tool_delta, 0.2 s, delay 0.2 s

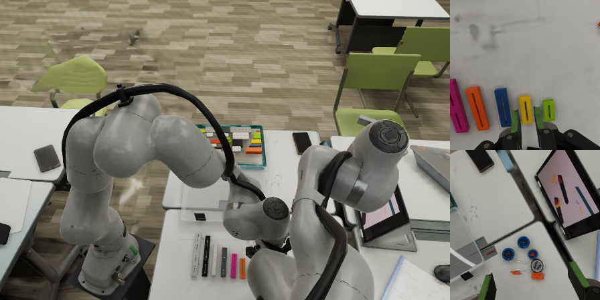R 355 714 566, 16 88 45, 92 2 -38, 87. L 132 1055 451, 0 100 1, 100 0 -5, 20. Camera 1109, 0 74 68, 100 0 0

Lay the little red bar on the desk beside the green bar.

R500500500500500500501 L592454463501498534511
